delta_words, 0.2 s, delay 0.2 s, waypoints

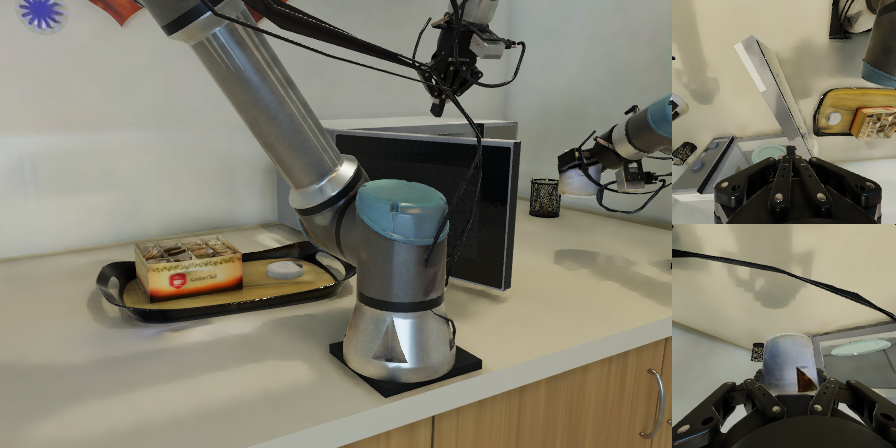R 512 175 1234, -14 42 90, -99 0 -16, 81. L 184 44 1088, -20 88 44, -92 0 -40, 0. Camera 372, 0 23 97, 100 0 0

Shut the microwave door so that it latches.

R right 0 tipaway 0 close 40 L left 10 up 8 near 3 cw 2
